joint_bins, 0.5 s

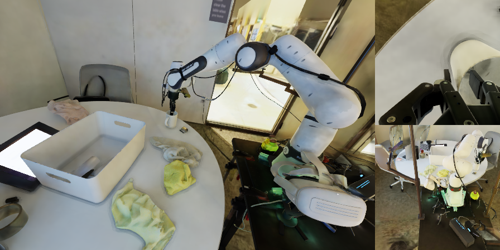R joints -32 59 0 -72 3 131 -53, 640 -389 86, 2 2 -100, -32 95 1, 32. Camera 454 548 594, 5 -85 -53, -98 -15 14

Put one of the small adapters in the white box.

131 108 126 107 126 132 133 90
